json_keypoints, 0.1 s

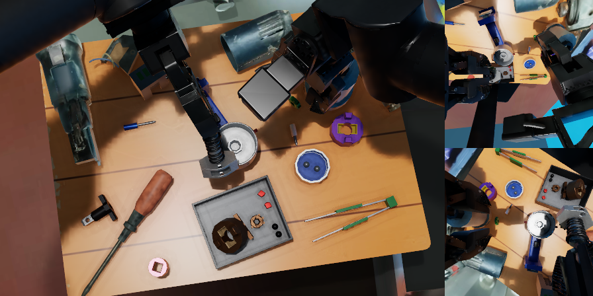R 474 -71 83, -4 3 -100, 68 73 0, 33. L 394 63 164, -57 -45 -69, -67 -24 70, 7. Camera 192 28 1016, 19 1 -98, 7 -100 0
{"right": {"points": [478.9, -75.0, 202.6, 455.6, -90.5, 82.9, 492.0, -51.3, 82.7]}, "left": {"points": [462.6, 116.6, 247.2, 385.3, 59.9, 173.7, 403.5, 66.3, 154.7]}}

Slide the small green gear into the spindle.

{"right": {"points": [479.8, -75.0, 194.5, 456.4, -90.9, 74.8, 493.4, -51.0, 74.6]}, "left": {"points": [462.5, 116.6, 247.0, 387.5, 60.6, 171.3, 400.9, 65.3, 157.2]}}
